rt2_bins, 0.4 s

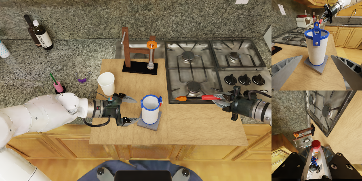R 433 -296 190, 61 65 -46, -51 -13 -85, 20. L 403 29 132, 18 -89 -42, -98 -20 1, 84. Camera -3 -2 877, 57 4 -82, 3 -100 -3

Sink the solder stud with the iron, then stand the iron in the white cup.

0 123 133 128 135 125 133 255 128 128 128 128 128 128 0
